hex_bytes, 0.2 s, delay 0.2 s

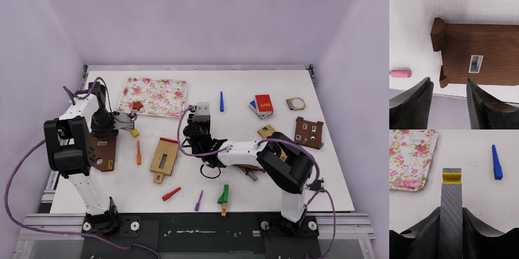R 18 837 560, -2 24 97, 100 1 1, 18. L -370 896 543, -1 100 9, 8 9 -99, 44. Camera 952, 0 85 53, 100 0 0

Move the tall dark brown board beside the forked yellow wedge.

7E5800803800800800FFF7FD8148397E27FB8017C0
